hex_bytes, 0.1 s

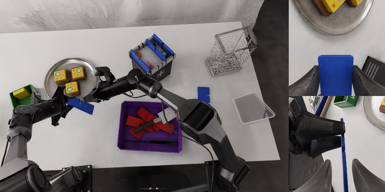R -234 730 291, -89 44 -15, 30 79 54, 26. L -320 760 288, 30 79 54, 30 -62 73, 41. Camera 906, -2 93 38, 100 2 0

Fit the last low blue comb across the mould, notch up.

820802897800800800BD0800800800800800800FFF
